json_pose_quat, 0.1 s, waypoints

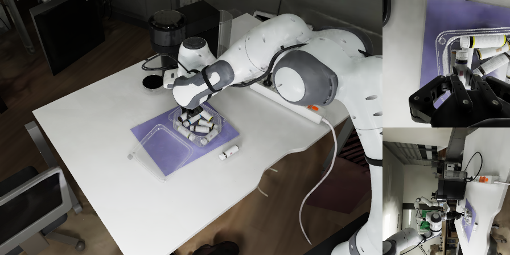R 711 111 51, 12 1 -99, -97 -23 -12, 22. Camera -30 518 959, 56 -32 -76, -50 -87 0
{"arm": {"position": [0.711, 0.111, 0.051], "rotation": [0.042, -0.783, 0.619, -0.044], "gripper": 0.022}}

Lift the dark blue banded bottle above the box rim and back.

{"arm": {"position": [0.695, 0.109, 0.105], "rotation": [0.039, -0.784, 0.618, -0.038], "gripper": 0.000}}
